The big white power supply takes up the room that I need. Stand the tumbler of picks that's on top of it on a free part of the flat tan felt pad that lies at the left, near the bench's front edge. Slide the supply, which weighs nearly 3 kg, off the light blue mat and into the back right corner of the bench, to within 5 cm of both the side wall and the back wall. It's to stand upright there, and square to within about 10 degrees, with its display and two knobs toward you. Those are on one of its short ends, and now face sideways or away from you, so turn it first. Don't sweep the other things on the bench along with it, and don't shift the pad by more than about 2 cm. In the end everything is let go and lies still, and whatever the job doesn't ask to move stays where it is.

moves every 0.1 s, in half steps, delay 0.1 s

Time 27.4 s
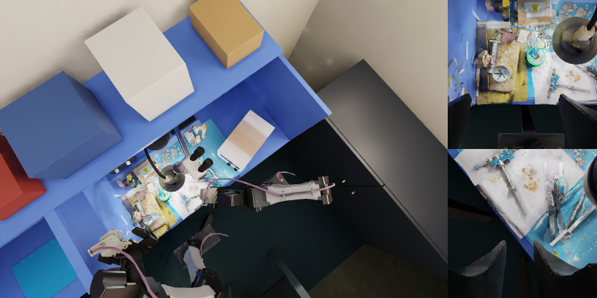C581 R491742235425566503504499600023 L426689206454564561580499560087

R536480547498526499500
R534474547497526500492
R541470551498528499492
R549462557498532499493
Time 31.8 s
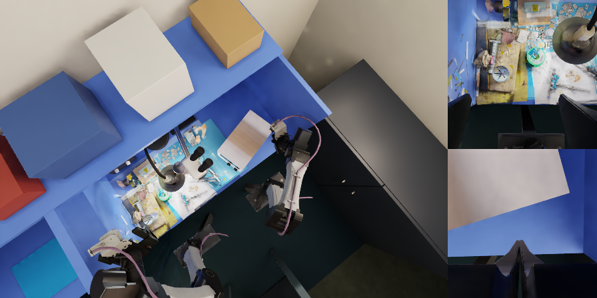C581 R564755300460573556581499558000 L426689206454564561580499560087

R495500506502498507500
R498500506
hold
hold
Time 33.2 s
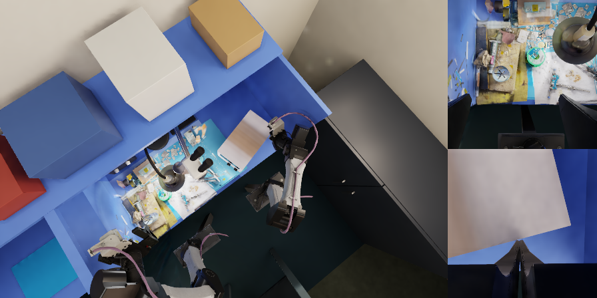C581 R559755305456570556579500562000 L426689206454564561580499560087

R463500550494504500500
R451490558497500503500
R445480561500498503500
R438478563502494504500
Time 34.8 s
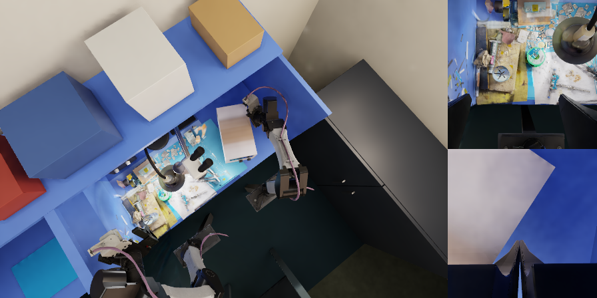C581 R535757332453573549571499570000 L426689206454564561580499560087

R481478497502500507500
R501474477502506507500
R518470460505514507500
R525468437505520507514
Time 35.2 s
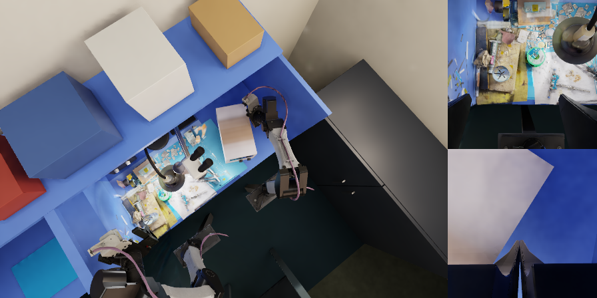C581 R535757330452573549572500569000 L426689206454564561580499560087

R527468428505526507506
R525474437505526504500
R519480435502530501500
R515486426498532499500
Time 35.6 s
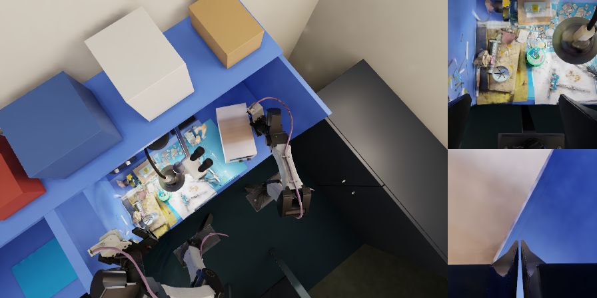C581 R538752317455569557579501562002 L426689206454564561580499560087

R510488417498534499500
R507488446501526498500
R510490445501528498505
R509496434497528497505
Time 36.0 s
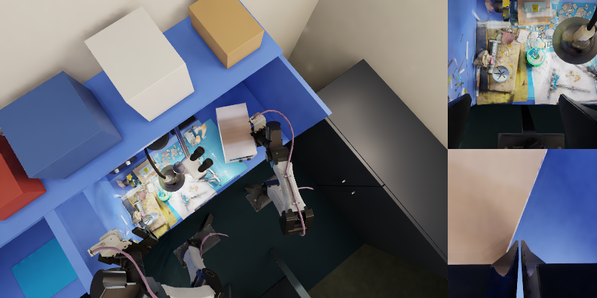C581 R539750306461568562585500553002 L426689206454564561580499560087

R506496419498530499505
R499490418500530503505
R495494414498530506505
R490498428496524507500
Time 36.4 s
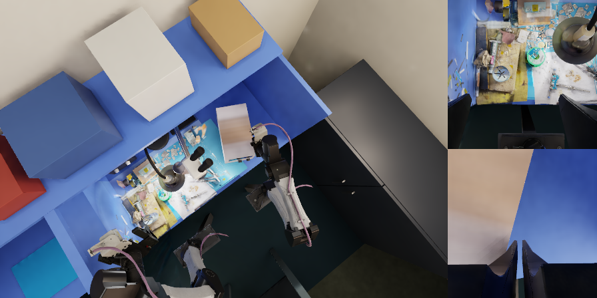C581 R540749292472569567591496542005 L426689206454564561580499560087

R489498430498528509507
R491502427499532507506
R484504426505536510513
R479506438512542513510
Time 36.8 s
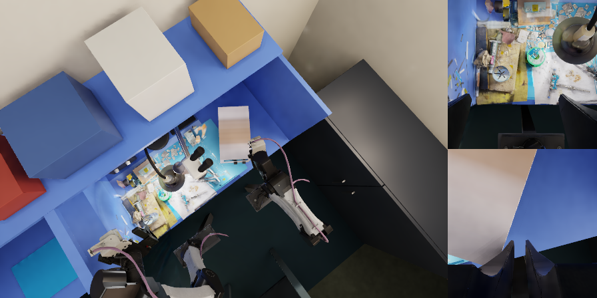C581 R537750278476570567592495538015 L426689206454564561580499560087

R474508454520550517518
R471506473530560520512
R463506500540566521519
R446502514548564530513
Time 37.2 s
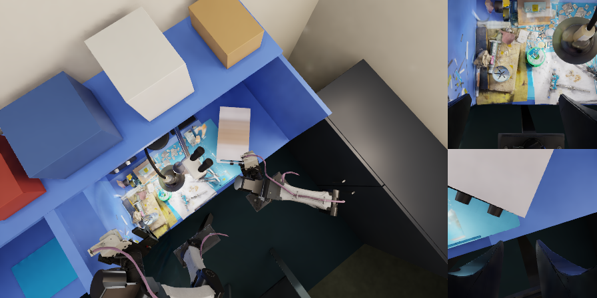C581 R532756266488570570595488528037 L426689206454564561580499560087

R435502526550554534520
R432500531548542536513
R436494532542532534507
R438488529538522530510
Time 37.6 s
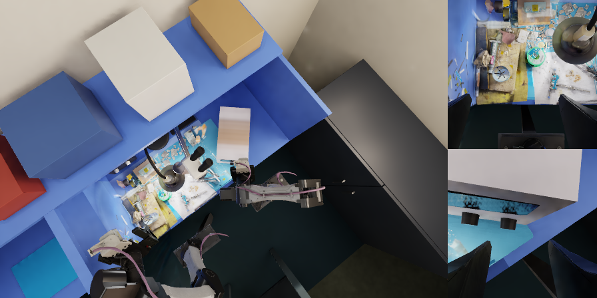C581 R525764267505556582599486503057 L426689206454564561580499560087

R442482524532514527509
R445478521527508523505
R450478518526504519500
R452478517523502517500
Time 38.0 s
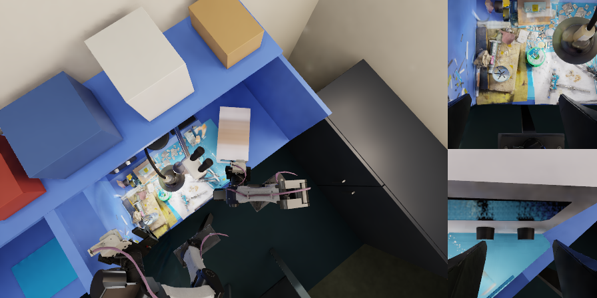C581 R521766269510550586599491494066 L426689206454564561580499560087

R457478516521502515500
R459476515521500515500
R459478515520500514500
R459478515521500513500
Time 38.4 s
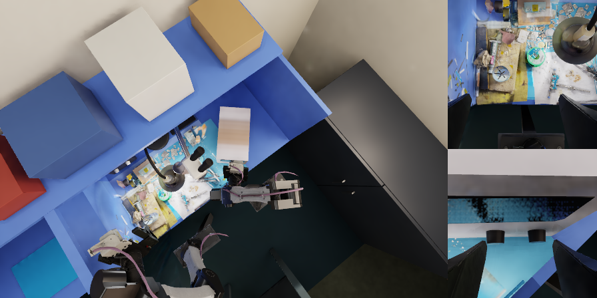C581 R519767270512547588599492491066 L426689206454564561580499560087

R463476513518498513500
R466474513517498514500
R470472511515496513500
R470472511515496513500
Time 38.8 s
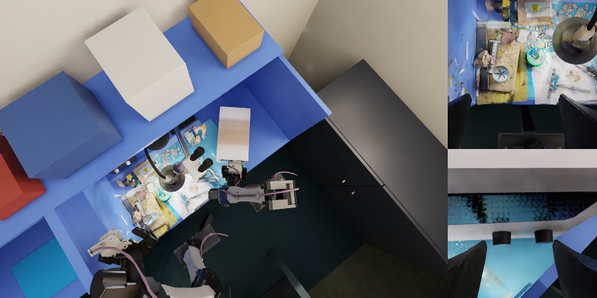C581 R517768270513545588599493489066 L426689206454564561580499560087

R472472511515496510500
R472472511515496510500
R477476509513496509500
R486484507509496505500
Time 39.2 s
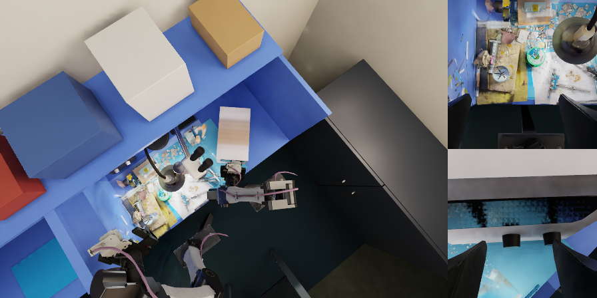C581 R514766271510542590599498489066 L426689206454564561580499560087

R495490503506496502500
R497494500
hold
hold
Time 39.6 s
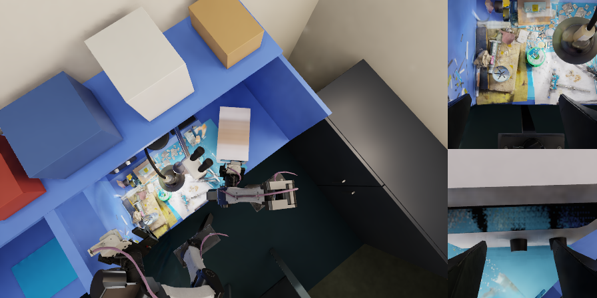C581 R513765272509540591600499491066 L426689206454564561580499560087

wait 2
R500500503
R502500507
R507498516498496499500
R514498527498494496500
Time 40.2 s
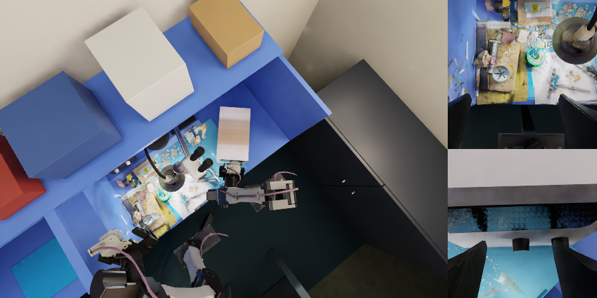C581 R511764272506541591600503492066 L426689206454564561580499560087

R533498541498494487500
R548502549498492480500
R560502556500492476500
R567502560500490469500
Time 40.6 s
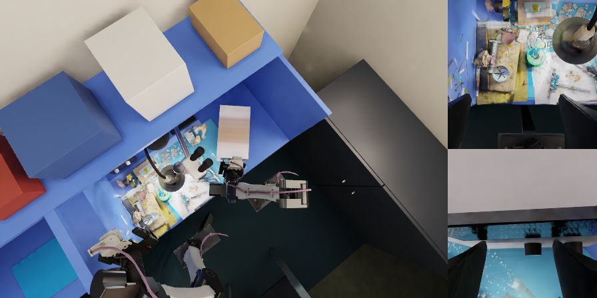C581 R511764277499545589599513495066 L426689206454564561580499560087

R570502560499488465500
R570506560496488465500
R567508560493486465500
R564512560492484469500
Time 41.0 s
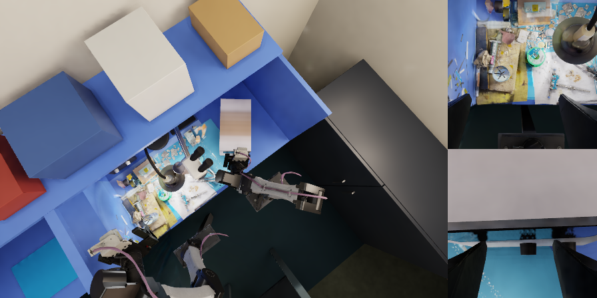C581 R517763286496548587600510499066 L426689206454564561580499560087

R559512563492480472500
R553514564494478474500
R546514566494474476500
R538514567494470479500
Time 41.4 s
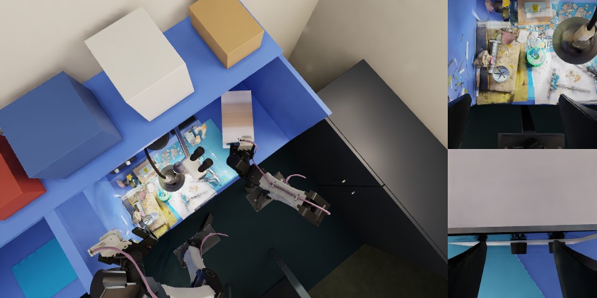C581 R524763298492551586600506505066 L426689206454564561580499560087

R532514567494468482500
R522516566496466486500
R512512563498466490500
R504508554498468493500
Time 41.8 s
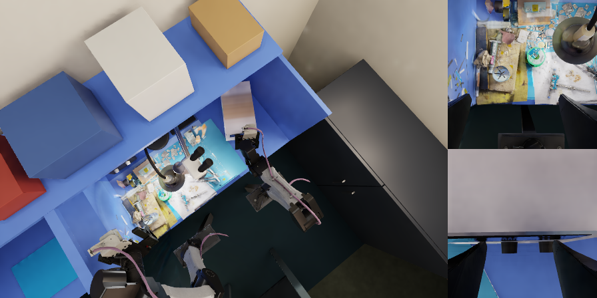C581 R529764309488553584599501513066 L426689206454564561580499560087

R495502546500470494500
R486490535503474500500
R482482537506476502500
R482478537506478505500
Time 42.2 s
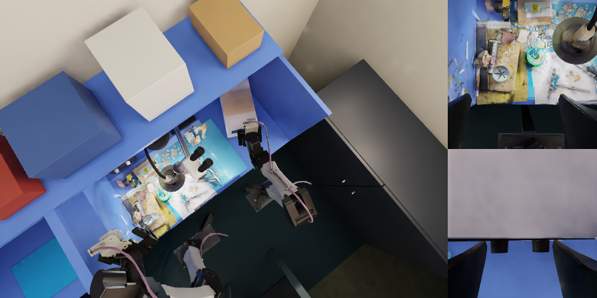C581 R533767314484557581598497521066 L426689206454564561580499560087

R480476538506478505500
R479474537508480506500
R477474536508480506500
R477474530508482506500
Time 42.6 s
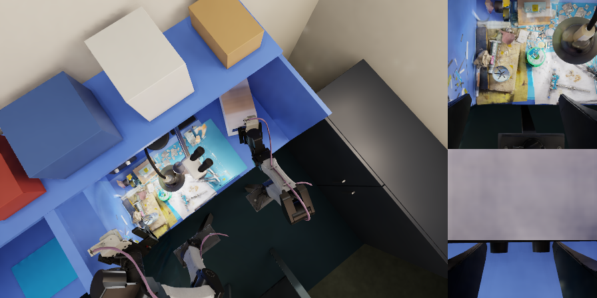C581 R533768317481557580597497525066 L426689206454564561580499560087

R478472532508482506500
R478472532509482508500
R478472532509482508500
R478472526509484508500
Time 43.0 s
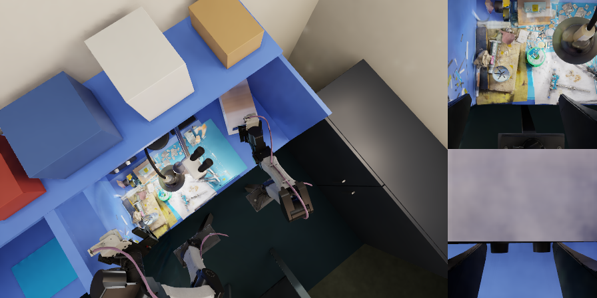C581 R533768319479558579596497527066 L426689206454564561580499560087

R478472523508486506500
R477472520508486506500
R477472520509486508500
R477472520509486508500
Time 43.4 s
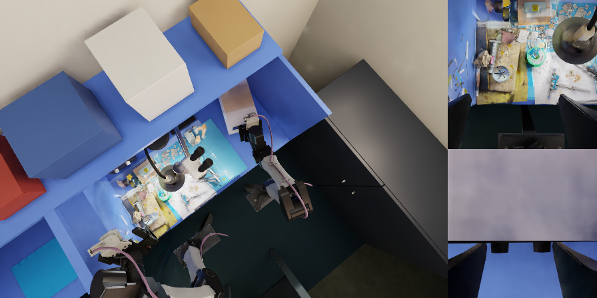C581 R533768320479558579596497528066 L426689206454564561580499560087

R477472520509488508500
R477474517508488506500
R479474516508490506500
R480476514508490506500
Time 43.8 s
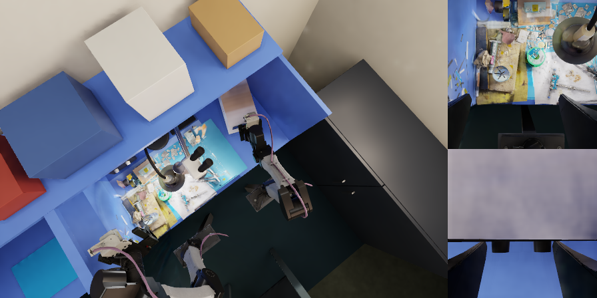C581 R533767321477556579595498530066 L426689206454564561580499560087

R484482510506492505500
R492490503
hold
hold
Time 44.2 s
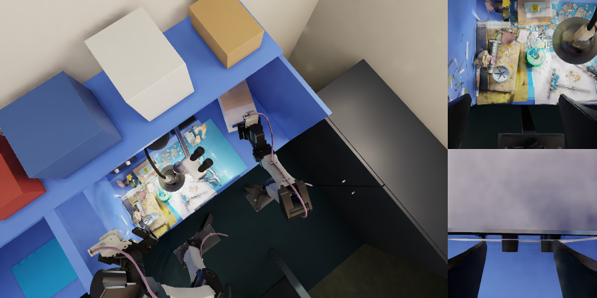C581 R531765322473554580594499533066 L426689206454564561580499560087

hold
R500500506
R501500511
R505500528500496500500
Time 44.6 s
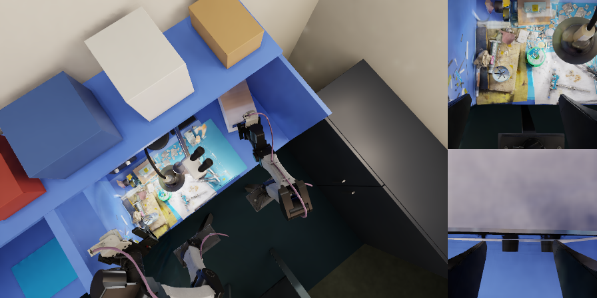C581 R531764323472554580594499534066 L426689206454564561580499560087

R507500541502494501500
R510500556503490500500
R509502560504488498500
R508502565503484497500
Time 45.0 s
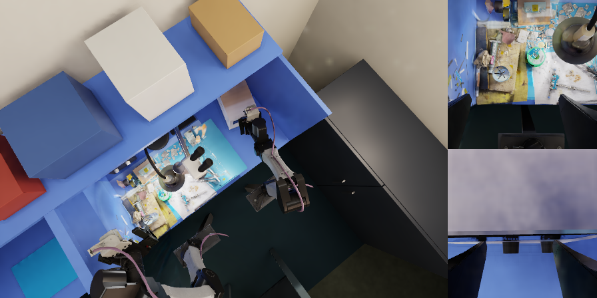C581 R531764330468552579593500537066 L426689206454564561580499560087

R509504566503484497500
R507506566500480497500
R502508565498478496500
R499510562498476496500
